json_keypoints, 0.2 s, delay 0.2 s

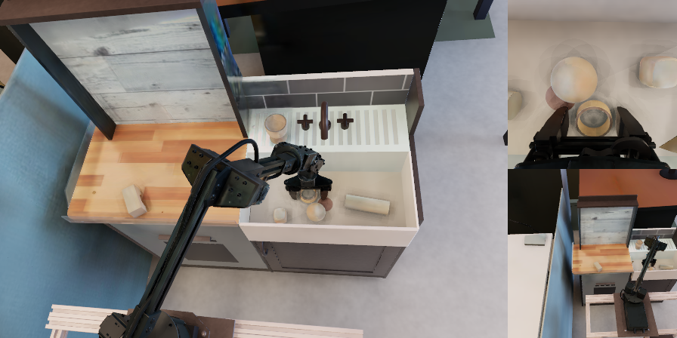R 342 -198 14, -2 0 -100, -4 100 0, 55. Camera 6 -250 793, 44 21 -87, 11 -98 -18
{"arm": {"points": [344.2, -198.1, 133.5, 343.5, -235.3, 13.3, 340.8, -160.0, 13.7]}}

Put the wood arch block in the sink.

{"arm": {"points": [341.2, -185.2, 204.5, 343.8, -222.9, 84.4, 337.8, -147.2, 84.5]}}
